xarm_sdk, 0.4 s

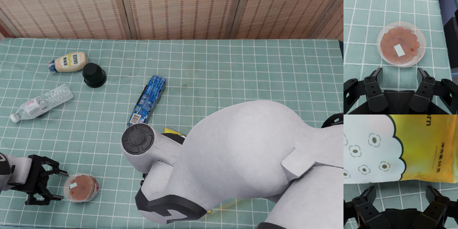R 287 57 24, 0 0 -100, -98 18 0, 85. L 225 341 40, -9 -49 -87, -100 3 8, 60. Camera 141 -27 850, 37 3 -93, 2 -100 -3
right.set_servo_cartesian([287.3, 56.9, 23.6, 180.0, -0.1, -100.2])
right.set_gripper_position(850)
left.set_servo_cartesian([224.9, 340.5, 40.3, 174.5, -29.3, -89.0])
left.set_gripper_position(598)

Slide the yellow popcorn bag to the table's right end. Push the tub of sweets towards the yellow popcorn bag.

right.set_servo_cartesian([284.4, -15.3, 23.1, 180.0, 0.0, -92.0])
left.set_servo_cartesian([225.9, 320.1, 32.2, 172.7, -28.5, -88.8])
left.set_gripper_position(600)
